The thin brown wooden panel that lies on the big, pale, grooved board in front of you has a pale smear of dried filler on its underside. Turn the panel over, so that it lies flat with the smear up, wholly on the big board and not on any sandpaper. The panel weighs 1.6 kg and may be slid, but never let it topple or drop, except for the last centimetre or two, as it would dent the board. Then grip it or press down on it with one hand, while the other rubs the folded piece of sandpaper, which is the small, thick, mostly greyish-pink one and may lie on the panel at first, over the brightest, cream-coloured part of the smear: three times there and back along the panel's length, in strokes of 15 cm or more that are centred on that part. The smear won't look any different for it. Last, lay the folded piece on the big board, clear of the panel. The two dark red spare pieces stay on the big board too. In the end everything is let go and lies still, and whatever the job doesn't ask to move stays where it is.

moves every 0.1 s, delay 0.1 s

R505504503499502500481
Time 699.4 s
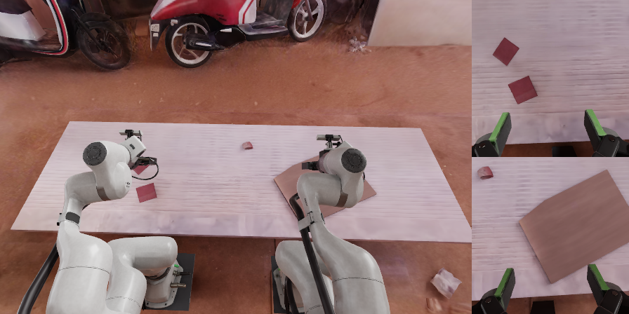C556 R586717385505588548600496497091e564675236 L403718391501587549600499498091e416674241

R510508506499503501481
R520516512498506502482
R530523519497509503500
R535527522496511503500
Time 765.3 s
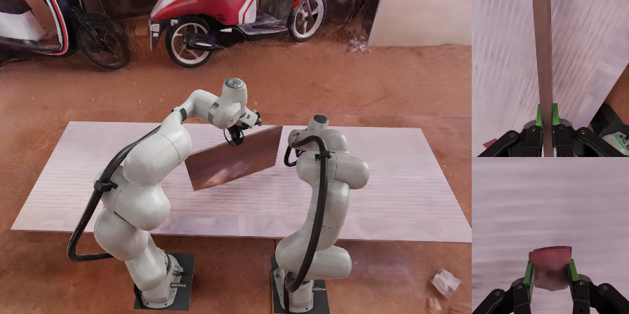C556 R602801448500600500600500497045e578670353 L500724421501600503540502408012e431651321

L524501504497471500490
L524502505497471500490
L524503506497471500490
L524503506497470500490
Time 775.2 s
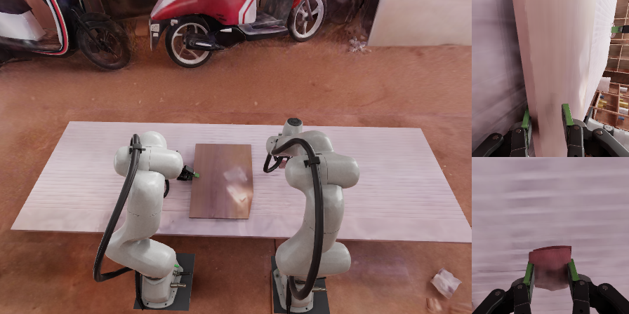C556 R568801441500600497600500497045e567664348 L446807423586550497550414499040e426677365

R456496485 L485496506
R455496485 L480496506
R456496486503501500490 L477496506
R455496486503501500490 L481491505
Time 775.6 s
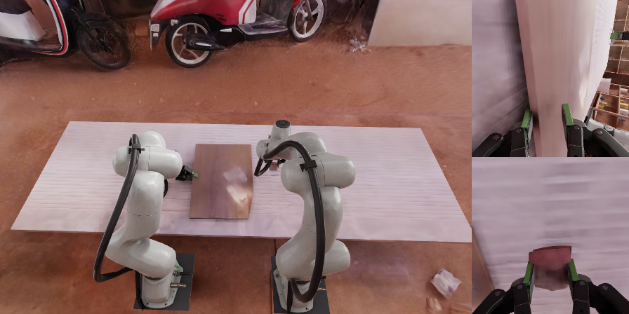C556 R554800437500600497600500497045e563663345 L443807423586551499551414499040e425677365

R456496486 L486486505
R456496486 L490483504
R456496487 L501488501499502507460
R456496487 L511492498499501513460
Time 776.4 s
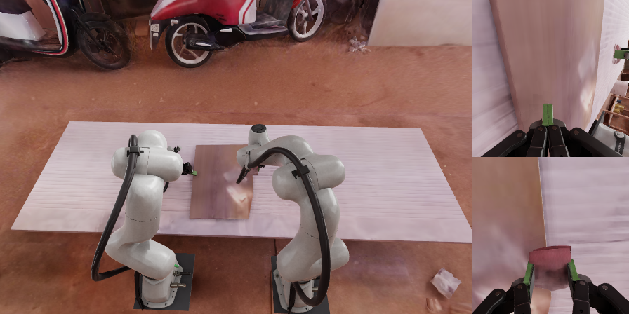C556 R526799430500600498600500497045e555662342 L447803427577563499563423497000e429671358

R455496488 L518508489499499518500
R458501490 L505513491498499513500
R462505493 L497514493498498508500
R468508496 L493515495499499505500
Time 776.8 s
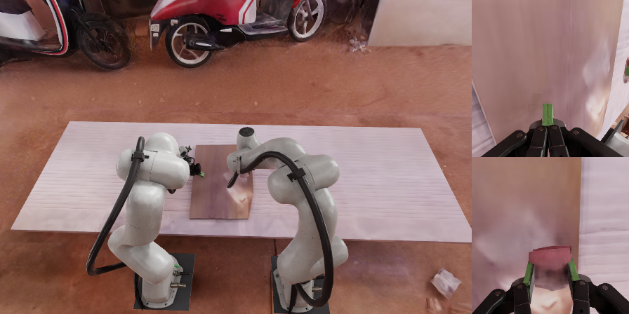C556 R513799425500600498600499497045e551662341 L455805425567574498574433496000e435667352

R478508501 L491513497499498504500
R486514505 L493513498499499504500
R490519508 L494513499499499503500
R492519509 L494513500499499503500
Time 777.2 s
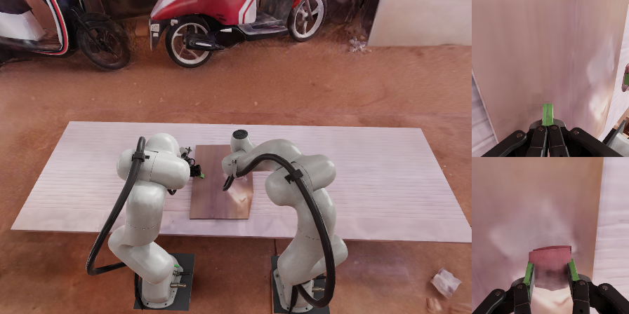C556 R507799423501600498600499498045e549662340 L455806424566575498575434497000e435667352

R493520509 L494514500500499503500
R493518508 L494514501500499503500
R493517508 L494514501500499503500
R493515508 L494514502500499503500
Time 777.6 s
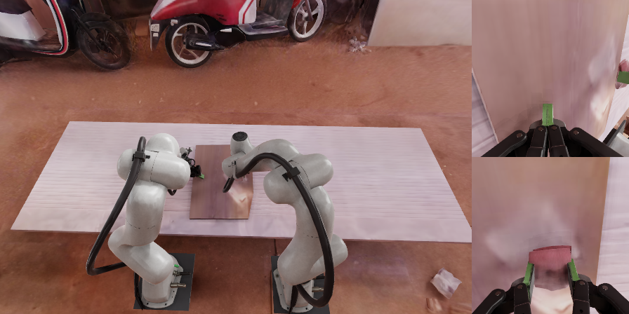C556 R507803423501600498600499497045e548664342 L455807424566575498575434497000e436667352

R493515508 L494514502500499503500
R493515508 L494515503500499503500
R494514508 L494515503500499503500
R494512508 L494514504
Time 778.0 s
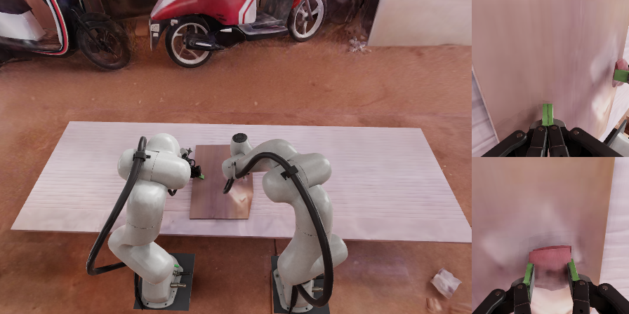C556 R507806423501600498600499497045e547665344 L454808423566575497575434497000e436668353

R494510508 L494513504
R494508508 L494512505
R494506508 L495511505
R494506508 L495511505
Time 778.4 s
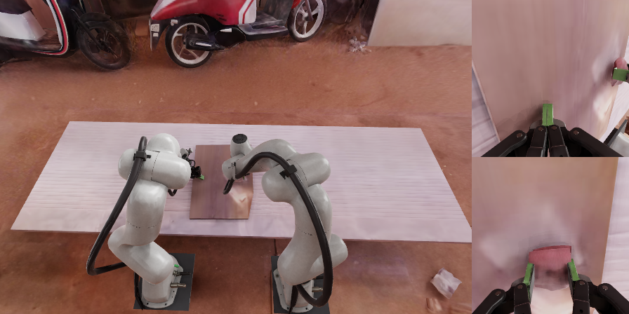C556 R507807423501600498600499497045e547665345 L454809423566575497575434498000e436668353

R495506506 L495511505
R495505505 L495511505
R495504504 L494511505
R495504504 L495510505
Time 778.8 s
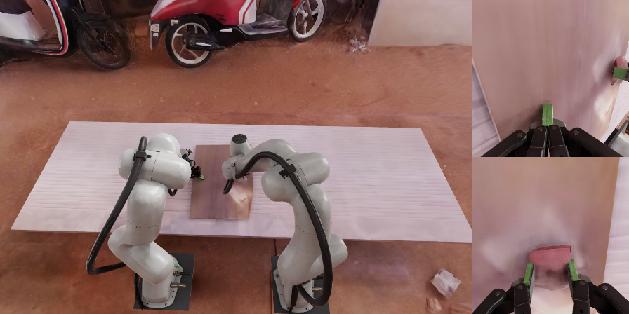C556 R506808424501600499600499497045e547666345 L454809423565576497576435498000e436668353

R495504504 L495510505
R496504504 L495510505
R496504504 L495510505
R496504504 L495510504
R496504504 L496510504
R496504504 L496510503
R496504503 L496510503
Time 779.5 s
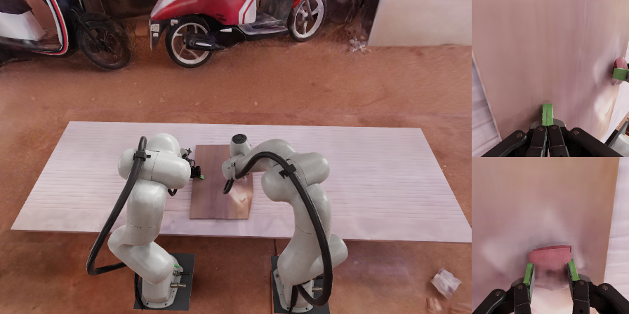C556 R506808424501600499600499497045e547666345 L454809424565576498576434498000e436668353

R497503502 L496510503
R498502501 L496510503
L496510503
L496510503
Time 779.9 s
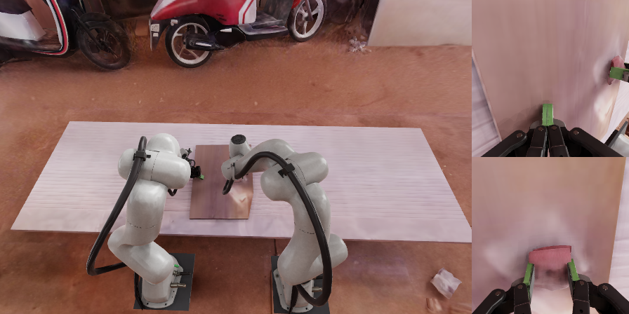C556 R505809425501600500600499496045e546667346 L454809424566576498575434498000e436668353

L496510502
L496510502
L496510502
L496510502
L496510502
L496510502
L496510502
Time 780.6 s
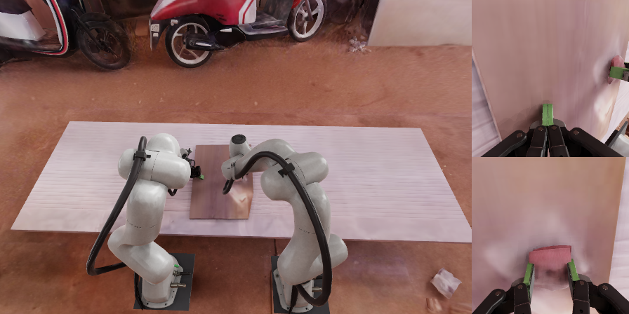C556 R505809425500600500600500496045e546667346 L454809424565576498576434498000e436668353

L496510502
R499504485500498500490 L497512502
R498508471500496500490 L497513501
R499511464500495500490 L498514501
R501510452499496499490 L498515501
R503511440498498499490 L498515500
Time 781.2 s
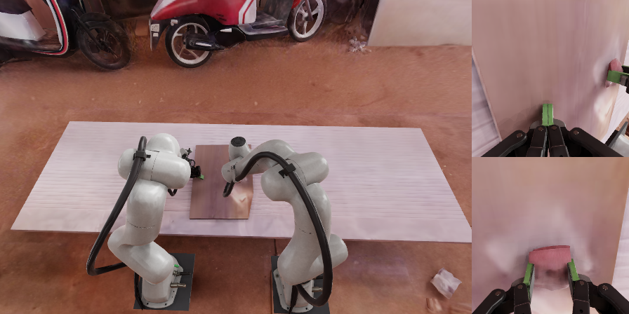C556 R504809423500600502600500500045e547666345 L454809424566575498575434498000e436668353

R505513430497499499490 L498515500
R506513438497500498490 L498515500
R509513435496500498490 L498515500
R510513433496501498490 L498515500
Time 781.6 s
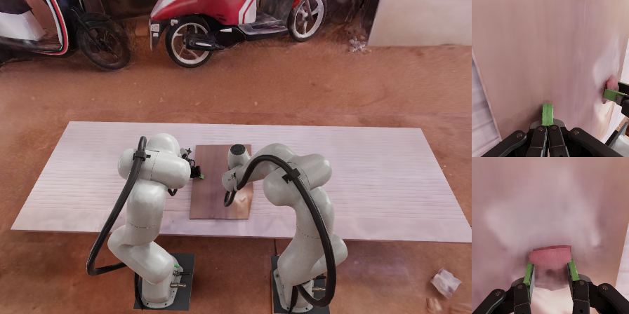C556 R502809412499600503600501501045e547662340 L454809424566575498575434498000e435668353

R510513429496501498490 L498515500
R511513438496501497490 L498515500
R511513435496501497490 L498515500
R512513433496501497490 L498515500
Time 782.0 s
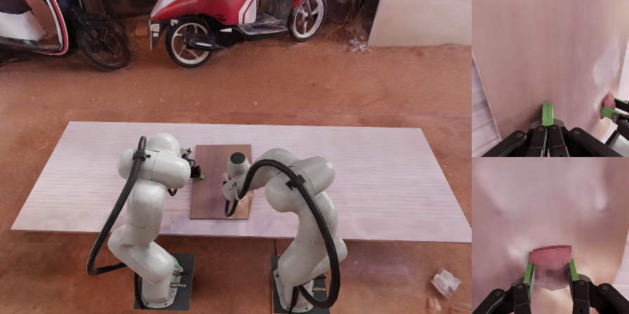C556 R502809401499600503600501501045e548659335 L454809424566575498575434498000e435668353

R512513429496501498490 L498515500
R512513437496500498490 L498515500
R513515435496500497490 L498515500
R514516433496501497490 L498515500
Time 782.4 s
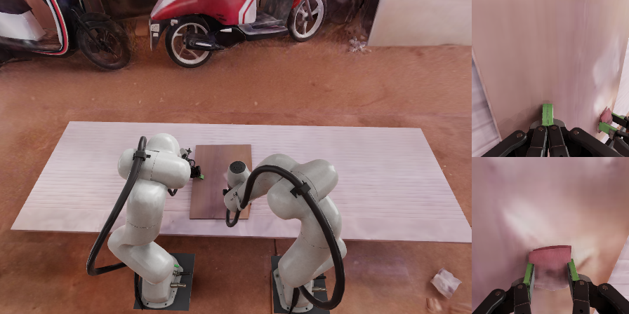C556 R502809389498600503600502502045e548656329 L454809424566575498575434498000e435668353

R514517428496501497490 L498515500
R514518436496501497490 L498515500
R515519447496501497490 L498515500
R516521459495501496490 L498515500
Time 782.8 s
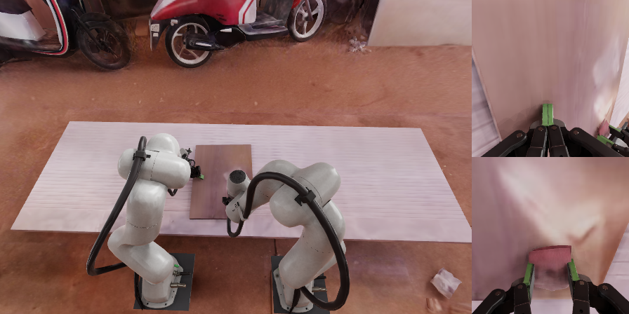C556 R501809379498600504600502502045e549654325 L454809424566575498575434498000e435668353

R515522482495501496490 L498515500
R515523500495501496490 L498515500
R514525515495501496490 L498515500
R514525518495501496490 L498515500
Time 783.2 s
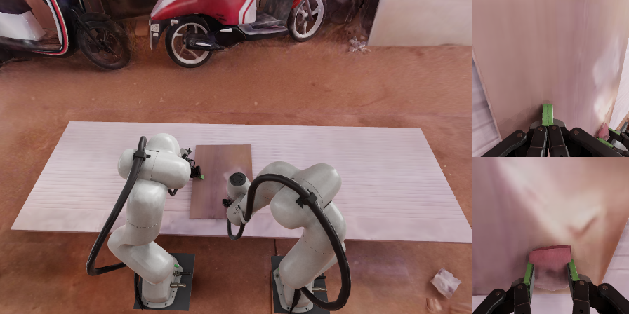C556 R501809377498600504600502501045e549654324 L454809424566575498575434498000e435668353

R514525532495501497490 L498515500
R513524544496500498490 L498515500
R512524553496499498490 L498515500
R510525545496498498490 L498515500
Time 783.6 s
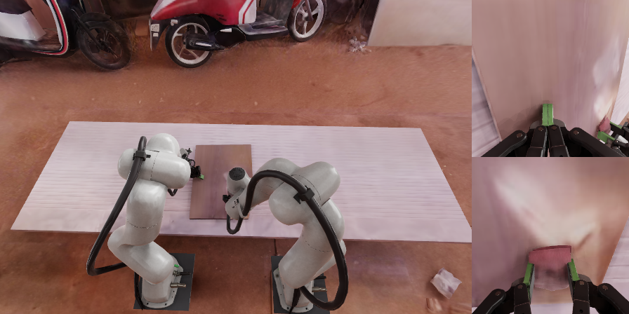C556 R502809384499600503600501499045e548655327 L454809424566575498575434498000e435668353

R508524546497498498490 L498515500
R506524546497498499490 L498515500
R506524551497498499490 L498515500
R506524543497498499490 L498515500
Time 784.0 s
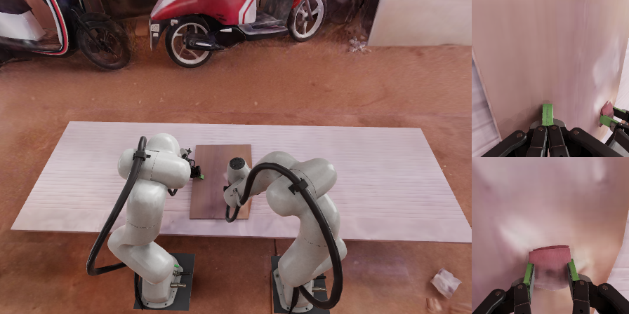C556 R503810396500600502600500499045e548658333 L454809424566575498575434498000e435668353

R505523545497498499490 L498515500
R504523547497498500490 L498515500
R504522552498498500490 L498515500
R504522544498498500490 L498515500
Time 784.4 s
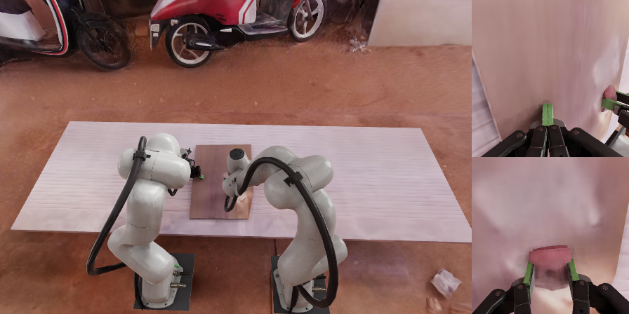C556 R503810408501600502600499499045e547662339 L454809424566575498575434498000e435668353

R503520544497498500490 L498515500
R502518545497498500490 L498515500
R502518542497498500490 L498515500
R502516516497498500490 L498515500
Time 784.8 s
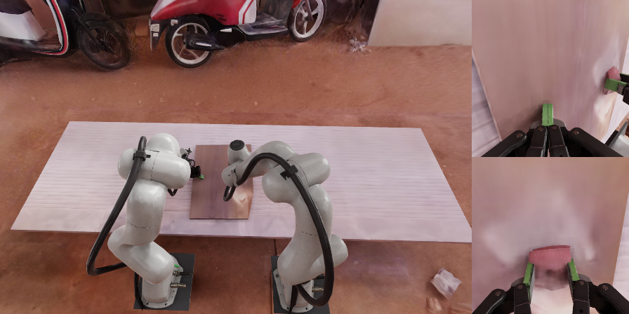C556 R504810420501600502600499499045e547665344 L454809424566575498575434498000e435668353

R502514488497498500490 L498515500
R503512465498497500490 L498515500
R503511461498497501490 L498515500
R504511447497497500490 L498515500
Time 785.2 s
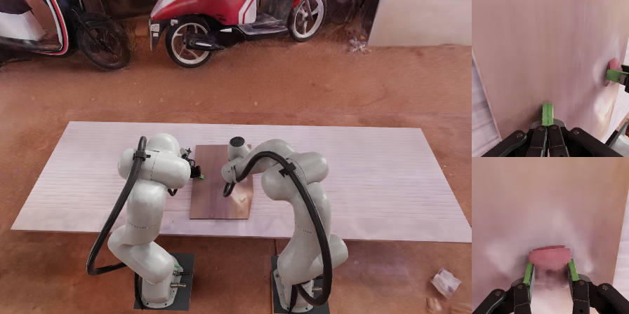C556 R504810424501600503600499499045e547667346 L454809424566575498575434498000e435668353

R505512435496498499490 L498515500
R506512427496499499490 L498515500
R507512435496500499490 L498515500
R508512432496501499490 L498515500
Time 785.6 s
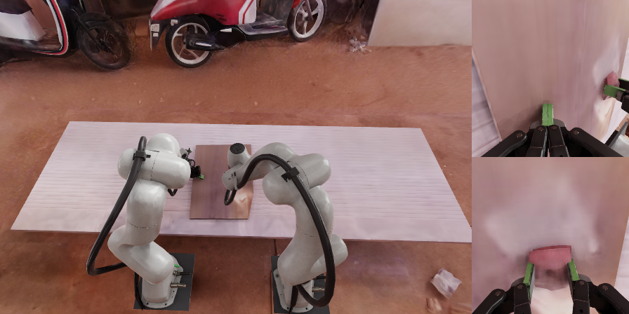C556 R503810414500600504600500502045e547663341 L454809424566575498575434498000e435668353

R509512431495501499490 L498515500
R510512428496501499490 L498515500
R510512436496502498490 L498515500
R510512434496502498490 L498515500
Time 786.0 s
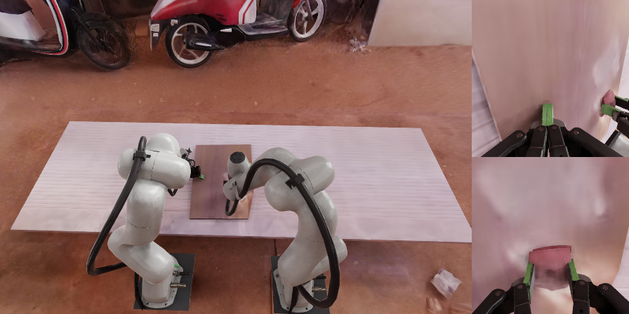C556 R502809402499600504600501502045e548660336 L454809424566575498575434498000e435668353

R511512432495502498490 L498515500
R511512428496501498490 L498515500
R512512436496501498490 L498515500
R513514434496501498490 L498515500
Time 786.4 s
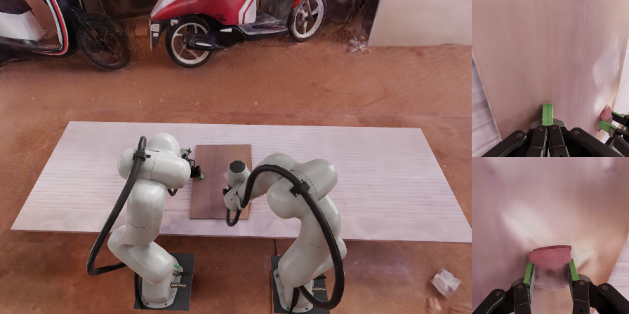C556 R502809390499600504600501502045e548657330 L454809424566575498575434498000e435668353

R513516432496501498490 L498515500
R514518428496501498490 L498515500
R514518434495501497490 L498515500
R515520460495501496490 L498515500
